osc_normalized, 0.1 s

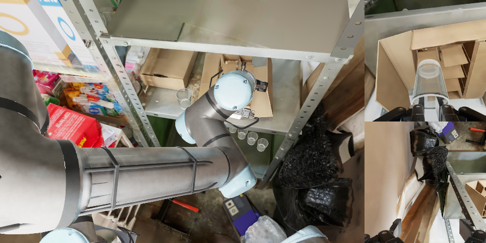R 369 -368 435, 48 -2 -88, 3 100 0, 87. L 572 -29 166, 69 -9 -72, 13 99 0, 20. Camera 70 -7 782, 46 20 -86, 21 -97 -11

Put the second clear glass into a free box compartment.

[0.000, 0.000, 0.000, 0.000, 0.000, 0.000, -0.99, 0.000, 0.000, 0.000, 0.000, 0.000, 0.000, 0.20]
